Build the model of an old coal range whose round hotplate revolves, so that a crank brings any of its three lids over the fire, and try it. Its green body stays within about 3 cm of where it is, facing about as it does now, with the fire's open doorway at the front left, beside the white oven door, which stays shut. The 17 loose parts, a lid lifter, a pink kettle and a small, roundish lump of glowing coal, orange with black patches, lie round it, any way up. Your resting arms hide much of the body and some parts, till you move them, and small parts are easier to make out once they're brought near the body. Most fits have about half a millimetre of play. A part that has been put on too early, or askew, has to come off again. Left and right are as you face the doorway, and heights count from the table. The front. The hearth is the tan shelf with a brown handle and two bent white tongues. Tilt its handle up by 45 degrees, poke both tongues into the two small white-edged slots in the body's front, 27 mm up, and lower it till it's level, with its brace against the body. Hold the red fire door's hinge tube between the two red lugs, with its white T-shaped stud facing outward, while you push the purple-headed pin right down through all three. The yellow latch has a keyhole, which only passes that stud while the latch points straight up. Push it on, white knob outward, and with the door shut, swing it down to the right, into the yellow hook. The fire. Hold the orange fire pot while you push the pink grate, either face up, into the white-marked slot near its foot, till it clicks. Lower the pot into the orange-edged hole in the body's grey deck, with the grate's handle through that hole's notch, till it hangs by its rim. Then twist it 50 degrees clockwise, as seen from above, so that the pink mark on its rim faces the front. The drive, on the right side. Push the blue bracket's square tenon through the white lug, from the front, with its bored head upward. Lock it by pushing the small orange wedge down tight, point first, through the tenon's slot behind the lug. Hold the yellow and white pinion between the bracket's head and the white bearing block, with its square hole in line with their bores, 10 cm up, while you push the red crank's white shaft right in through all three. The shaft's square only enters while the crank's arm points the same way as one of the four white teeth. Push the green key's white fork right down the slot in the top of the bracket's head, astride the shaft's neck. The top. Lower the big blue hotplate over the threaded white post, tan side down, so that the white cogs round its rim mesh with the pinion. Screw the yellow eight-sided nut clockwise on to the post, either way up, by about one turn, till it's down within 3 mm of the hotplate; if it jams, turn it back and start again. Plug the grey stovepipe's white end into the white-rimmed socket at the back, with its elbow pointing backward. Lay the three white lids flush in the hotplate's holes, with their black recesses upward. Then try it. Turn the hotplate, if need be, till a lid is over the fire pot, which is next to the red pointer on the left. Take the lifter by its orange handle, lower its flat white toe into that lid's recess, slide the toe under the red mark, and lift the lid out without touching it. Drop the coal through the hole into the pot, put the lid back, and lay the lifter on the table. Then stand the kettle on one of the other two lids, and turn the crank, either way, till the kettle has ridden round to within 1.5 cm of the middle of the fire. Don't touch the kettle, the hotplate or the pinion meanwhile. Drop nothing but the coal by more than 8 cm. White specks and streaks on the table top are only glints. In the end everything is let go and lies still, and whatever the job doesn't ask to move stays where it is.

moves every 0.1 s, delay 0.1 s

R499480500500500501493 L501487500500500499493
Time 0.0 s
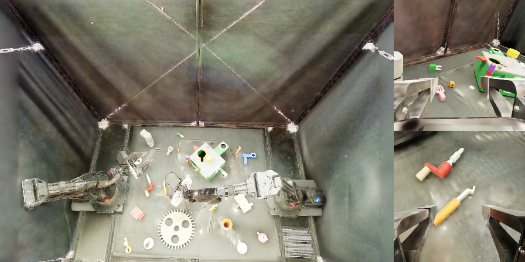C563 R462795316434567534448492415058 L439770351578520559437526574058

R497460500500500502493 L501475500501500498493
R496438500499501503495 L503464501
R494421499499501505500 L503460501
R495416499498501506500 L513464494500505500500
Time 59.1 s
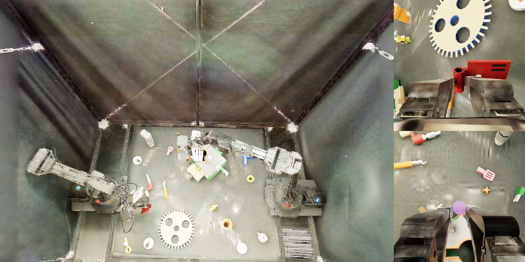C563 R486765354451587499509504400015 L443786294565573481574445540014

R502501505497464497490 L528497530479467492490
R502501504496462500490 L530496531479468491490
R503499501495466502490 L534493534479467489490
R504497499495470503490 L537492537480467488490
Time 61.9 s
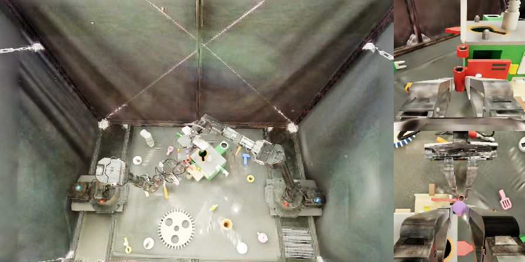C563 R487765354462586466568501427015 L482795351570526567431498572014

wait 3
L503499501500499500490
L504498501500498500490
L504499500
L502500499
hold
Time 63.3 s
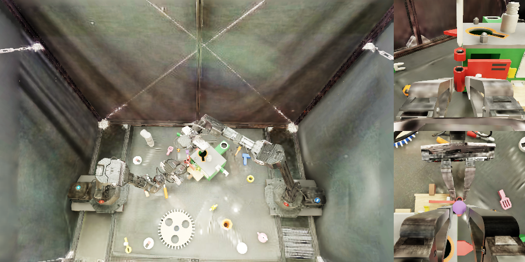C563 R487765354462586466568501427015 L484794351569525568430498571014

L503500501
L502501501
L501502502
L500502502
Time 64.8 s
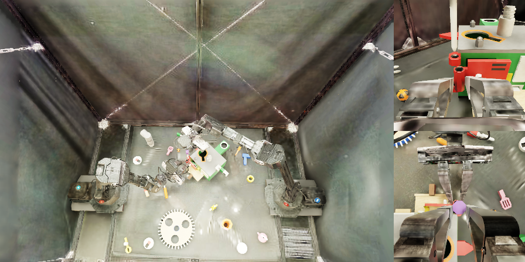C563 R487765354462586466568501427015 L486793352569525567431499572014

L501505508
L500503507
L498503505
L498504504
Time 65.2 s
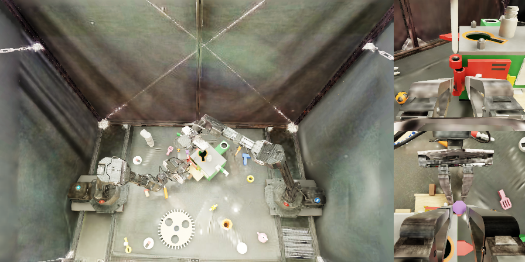C563 R487765354462586466568501427015 L487794353569525568430499572014

L498503504
L499503504
L498503504
L498503503
L499503501
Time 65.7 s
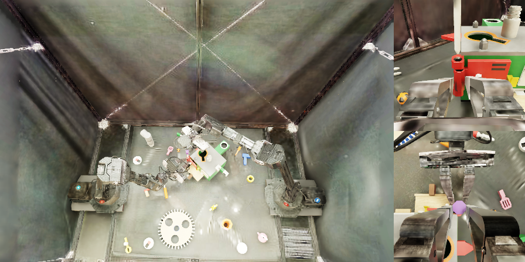C563 R487765354462586466568501427015 L487794354569525568430499571014

L500502500
hold
hold
hold
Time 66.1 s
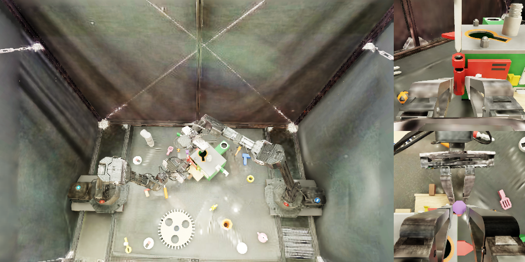C563 R487765354462586466568501427015 L487794354569525568430498571014

hold
L501500501
L503500502
L504500502
L504500502
L503500502
hold
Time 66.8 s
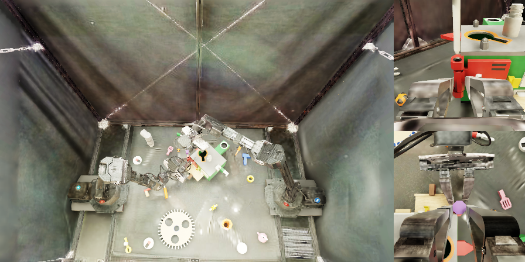C563 R487765354462586466568501427015 L488794355569525568430498571014

hold
hold
hold
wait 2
L499500502
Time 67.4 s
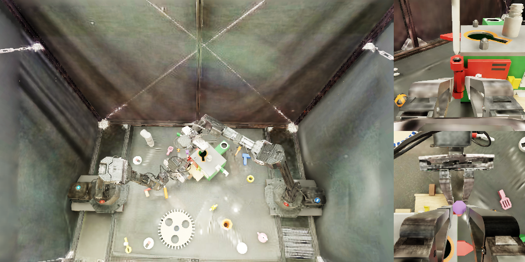C563 R487765354462586466568501427015 L488794355569525568430498571014

L499500502
L499500502
L498501501
L498501502
L498501502
hold
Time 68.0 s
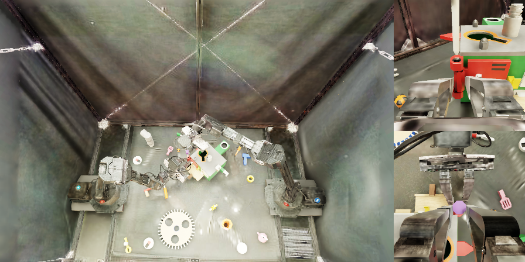C563 R487765354462586466568501427015 L488794355569525568430498572014

L498500501
L499500501
L499500502
R501502500
R502503500499500499490
R503503500
R503504500
R503503501
R503503500
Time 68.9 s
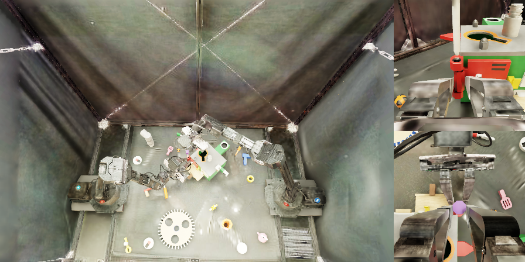C563 R487766355462586466568501427015 L488794355569525568430498572014

R503505501
R503506501
R503505500
R502506499
R501505499
R502504499
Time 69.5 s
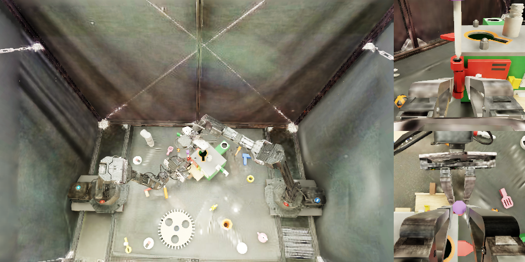C563 R488767355462586466568500427015 L488794355569525568430498572014

R502505499
R502504500
R502505500
R501504499
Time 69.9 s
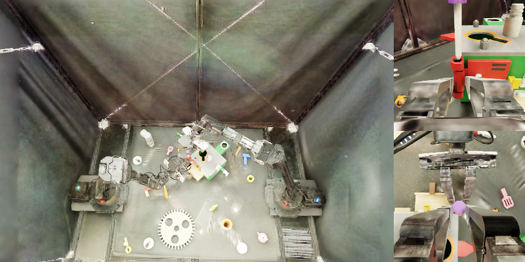C563 R488767355462586466568500427015 L488794355569525568430498572014

R501504499
R502505498
R502506499
R501506499
R501505500
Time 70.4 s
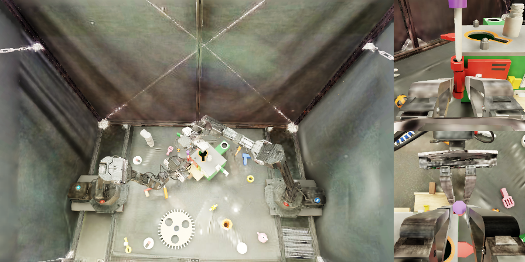C563 R488768355462586466568500427015 L488794355569525568430498572014

R500504500
R500504499
R500502499
R500502499
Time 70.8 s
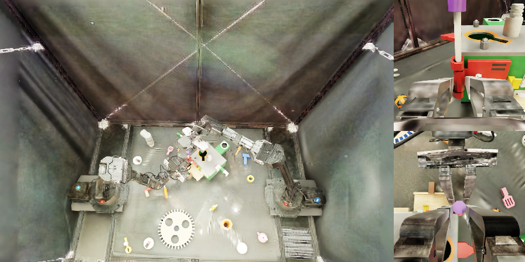C563 R488769355462586465568500427015 L488794355569525568430498572014

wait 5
R502508500
R502515499499501499490
R502519499
R502521499
R502520499
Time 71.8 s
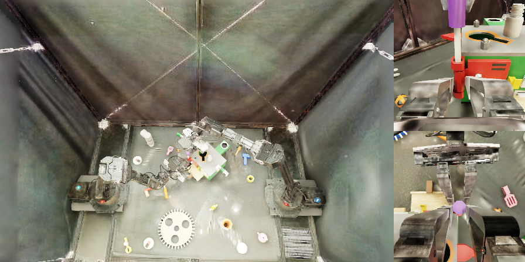C563 R488773355462586465567500426015 L488794356569525568430498571014

R502522498 L501500498
R502521499 L501500498
R502523499 L501500498
R502522499 L501500498
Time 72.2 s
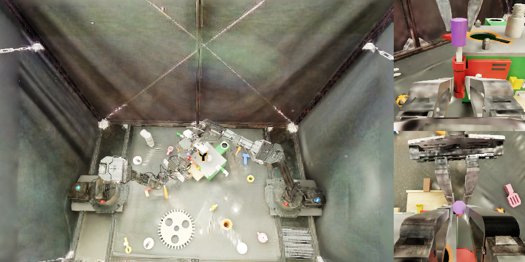C563 R488779355461585465567500426015 L488794356568525568430498571014

R502517498 L501500498
R502509499 L501500497
R500502500501500500490 L501500497
hold
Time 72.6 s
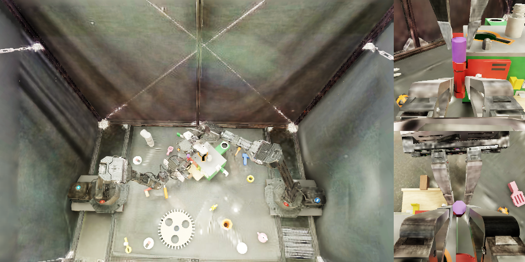C563 R488782355461585465567500426016 L488794356568525568430498571014

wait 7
R501501499500499500514
R501501499500499500513
R501501499500500500510
hold
